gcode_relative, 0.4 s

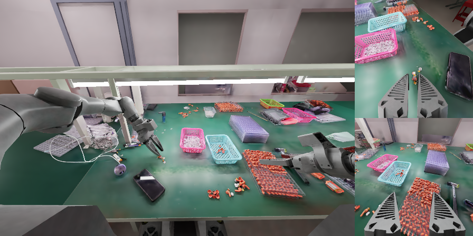R 166 -420 131, 71 18 -68, 25 -97 0, 118. L 306 135 51, -15 -51 -85, -93 36 -5, 30. Base. Camera -242 24 570, 88 0 -47, 0 -100 -1

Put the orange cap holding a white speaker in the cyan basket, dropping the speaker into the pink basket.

T2 G91 G1 X-2.3 Y-1.6 Z-9.8 A-0.3 B-0.1 C-0.3 S32.3
